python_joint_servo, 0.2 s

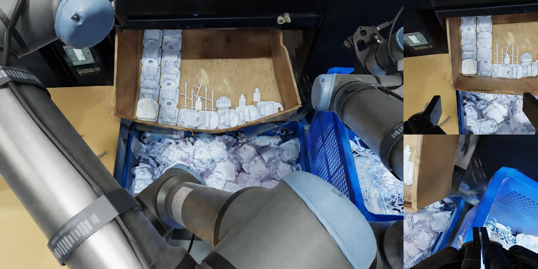R joints -92 -78 -133 -30 91 -29, 460 -361 241, 48 0 -87, 40 -89 22, 3. L joints -44 -53 -109 -84 70 40, 374 281 485, 52 3 -86, 1 -100 -3, 88. Camera -146 22 856, 55 5 -83, 5 -100 -3
right.servo_j([-1.598, -1.363, -2.322, -0.521, 1.586, -0.510])
right.gripper.move(0.003)
left.servo_j([-0.774, -0.916, -1.911, -1.464, 1.216, 0.707])
left.gripper.move(0.088)

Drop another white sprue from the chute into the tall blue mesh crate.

right.servo_j([-1.785, -1.477, -2.308, -0.425, 1.675, -0.804])
right.gripper.move(0.000)
